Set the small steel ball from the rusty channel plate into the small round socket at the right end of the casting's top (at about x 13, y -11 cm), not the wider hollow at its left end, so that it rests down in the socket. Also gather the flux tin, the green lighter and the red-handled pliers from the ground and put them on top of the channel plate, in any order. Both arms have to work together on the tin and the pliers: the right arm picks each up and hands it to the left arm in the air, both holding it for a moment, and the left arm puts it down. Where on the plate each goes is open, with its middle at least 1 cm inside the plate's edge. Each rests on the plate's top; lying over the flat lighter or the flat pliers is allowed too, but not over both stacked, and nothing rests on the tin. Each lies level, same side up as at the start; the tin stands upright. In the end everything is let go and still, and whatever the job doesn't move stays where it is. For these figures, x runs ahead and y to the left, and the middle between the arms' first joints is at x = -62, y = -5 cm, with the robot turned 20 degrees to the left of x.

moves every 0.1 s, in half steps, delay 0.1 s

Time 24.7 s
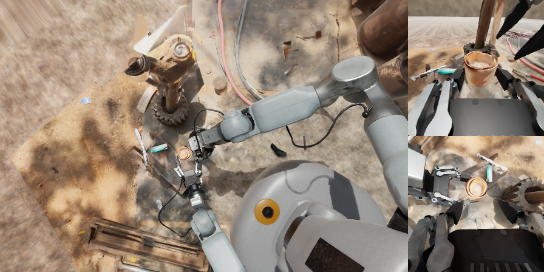C585 R497774265449585486473500596074e615682304 L483784259471532590595499531061e547718124

R609554557498550497500 L435518468496500505490
R607554561498550497500 L421524458496500505490
R602554561498548497500e572490493 L414534455497500506490
R601558564498548497500e561488493 L417546455
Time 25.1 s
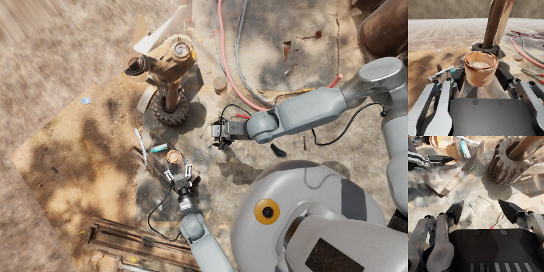C585 R517785277449586503509502600074e632682302 L468787253470531590595504531061e539717125

R598572562498540497500 L444558467
R593586557498532497500 L464560477
R580596560500524496500 L492550491
R571600556500520496500 L498540492
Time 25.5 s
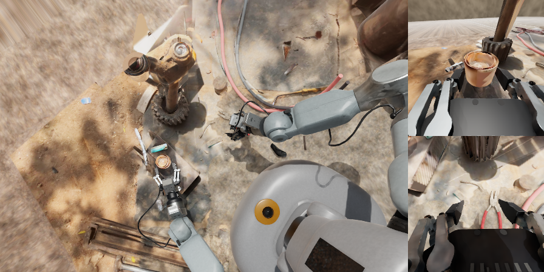C585 R534800289452587514533503595074e640682300 L460796249469531590595504531061e533716131

R553580541501514497500 L501528495
R541562527501510497500 L503520498
R519530512 L503514498
R506512503 L504508500e492496498
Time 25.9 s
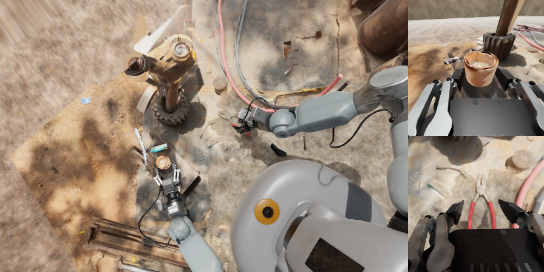C585 R542812295455587517540502592074e642684298 L460800249469532590595504531061e532716134

Re508506493 L502504499e493496495
L502504496
L500504496
L500504496
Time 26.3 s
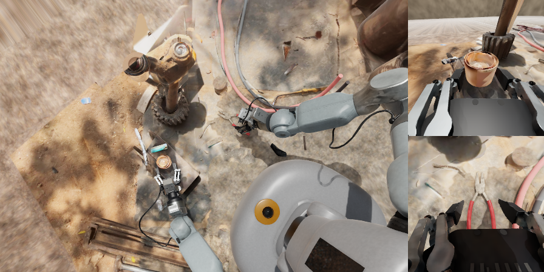C585 R542812295455587517540502592074e642685297 L460800249469532590595504531061e531716134

L500504496
L500504496
L501504497
L501504497
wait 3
R497516502 L499502498498500501519
R490532503500498500500 L499502498498500501519
R486540508 L504494491500500500516
